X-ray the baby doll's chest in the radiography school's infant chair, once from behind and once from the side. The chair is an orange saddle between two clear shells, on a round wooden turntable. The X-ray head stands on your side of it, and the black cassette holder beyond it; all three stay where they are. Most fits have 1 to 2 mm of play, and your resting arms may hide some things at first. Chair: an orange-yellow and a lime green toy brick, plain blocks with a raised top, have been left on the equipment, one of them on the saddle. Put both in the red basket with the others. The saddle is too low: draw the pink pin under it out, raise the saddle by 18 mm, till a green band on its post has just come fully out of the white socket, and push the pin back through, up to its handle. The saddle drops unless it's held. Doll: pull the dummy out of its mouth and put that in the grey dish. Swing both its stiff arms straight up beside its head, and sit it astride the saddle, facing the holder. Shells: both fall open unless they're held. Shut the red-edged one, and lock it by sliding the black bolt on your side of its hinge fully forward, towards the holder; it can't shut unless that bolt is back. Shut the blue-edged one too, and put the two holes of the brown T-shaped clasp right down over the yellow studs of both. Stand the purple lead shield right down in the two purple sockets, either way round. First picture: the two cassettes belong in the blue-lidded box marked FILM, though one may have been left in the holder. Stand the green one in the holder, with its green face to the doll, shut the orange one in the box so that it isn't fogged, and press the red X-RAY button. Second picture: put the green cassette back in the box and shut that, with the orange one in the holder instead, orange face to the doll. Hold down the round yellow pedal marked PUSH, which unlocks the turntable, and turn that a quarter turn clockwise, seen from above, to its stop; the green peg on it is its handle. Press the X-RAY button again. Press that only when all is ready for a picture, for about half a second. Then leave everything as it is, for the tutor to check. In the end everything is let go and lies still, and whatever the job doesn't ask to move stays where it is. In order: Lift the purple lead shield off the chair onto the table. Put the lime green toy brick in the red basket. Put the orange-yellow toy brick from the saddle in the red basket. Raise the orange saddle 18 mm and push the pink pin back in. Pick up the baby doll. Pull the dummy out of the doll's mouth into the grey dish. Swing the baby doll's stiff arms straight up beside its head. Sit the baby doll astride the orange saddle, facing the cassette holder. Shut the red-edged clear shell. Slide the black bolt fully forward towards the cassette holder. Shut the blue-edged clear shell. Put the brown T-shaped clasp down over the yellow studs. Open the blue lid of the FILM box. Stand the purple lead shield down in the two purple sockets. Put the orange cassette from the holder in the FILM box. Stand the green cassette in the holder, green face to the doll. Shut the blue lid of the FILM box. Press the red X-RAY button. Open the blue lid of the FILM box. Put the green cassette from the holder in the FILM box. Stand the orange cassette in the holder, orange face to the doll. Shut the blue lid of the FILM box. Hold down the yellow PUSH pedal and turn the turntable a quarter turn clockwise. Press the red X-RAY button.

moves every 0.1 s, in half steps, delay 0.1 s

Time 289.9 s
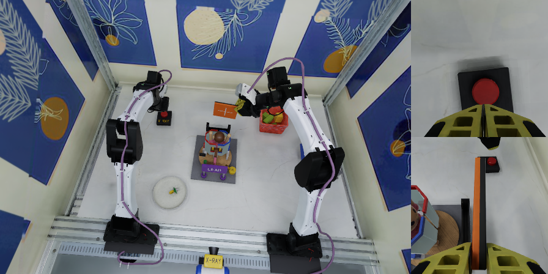C559 R529676390424561522518488598010 L449717423506590542599499488000

R473516470483484515491
R473522470481486516491
R474528472481488516491
R474528474481488516491
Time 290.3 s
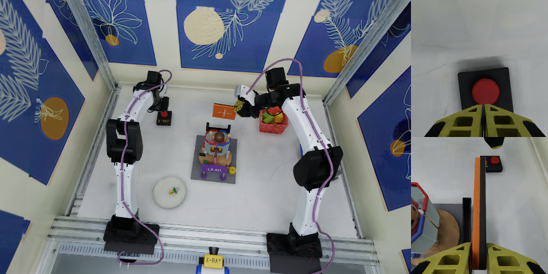C559 R529679390424562520516488598010 L449717423506590542599499488000

R474516478485488515491
R472504480487488517491
R474502480487488515491
R474504478487488515491
